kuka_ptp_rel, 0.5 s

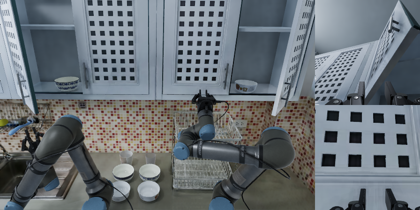R joints -22 -64 -122 60 27 -51, 415 -264 667, 91 -10 40, -11 -99 0, 31. L joints -1 -108 -127 125 74 -69, 209 652 527, 26 31 91, 33 -92 22, 31. Camera -774 10 1057, 93 -1 -37, -1 -100 0

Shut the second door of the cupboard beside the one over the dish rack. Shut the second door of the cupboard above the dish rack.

R: GRIP(31.3)
L: PTP_REL {A1 -1.53, A2 0.88, A3 8.89, A4 -9.28, A5 -1.61, A6 9.11}
L: GRIP(31.0)
